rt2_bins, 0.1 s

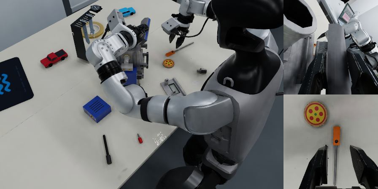R 334 -241 53, 8 27 -96, 97 -25 1, 35. L 341 -49 226, 17 -94 -30, -52 -34 78, 28. Camera -78 437 711, 40 -46 -79, -75 -66 0

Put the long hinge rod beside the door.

0 128 129 128 128 127 128 140 129 129 128 128 128 128 255
